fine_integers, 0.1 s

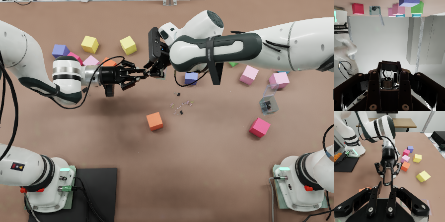R 380 103 240, -4 65 -76, 100 6 0, 33. L 384 126 205, 5 -100 -2, 100 5 0, 30. Camera -95 17 1036, 35 1 -94, 0 -100 -1
37955,10337,24041,-17484,-18593,-6453,3296,38379,12630,20530,11884,12531,-11645,2996

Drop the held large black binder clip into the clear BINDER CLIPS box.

38487,10873,23723,-17776,-18462,-6419,3284,38412,12618,20543,11893,12510,-11641,0
